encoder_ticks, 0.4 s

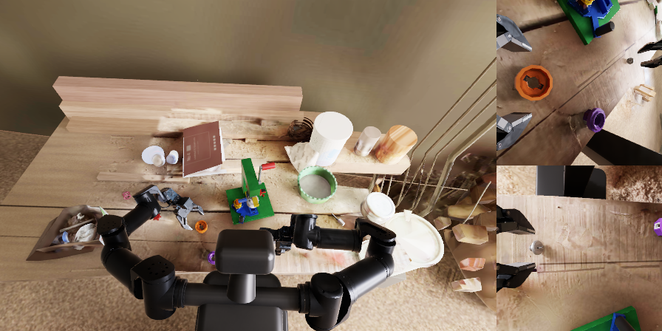R joints 122 -122 -93 -140 -36 70 24, 263 -141 53, -1 26 -97, 100 1 -1, 41. L joints -51 55 -80 -69 23 -29 -76, 376 240 41, -35 -61 -71, -87 49 0, 84. Camera -110 -7 1276, 56 0 -83, 4 -100 2
3435,659,995,453,1634,2840,2321,41,1465,2669,1134,1260,2312,1721,1180,84

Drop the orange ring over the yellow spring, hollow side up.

3435,659,995,453,1634,2840,2321,42,1476,2662,1128,1251,2299,1728,1204,84
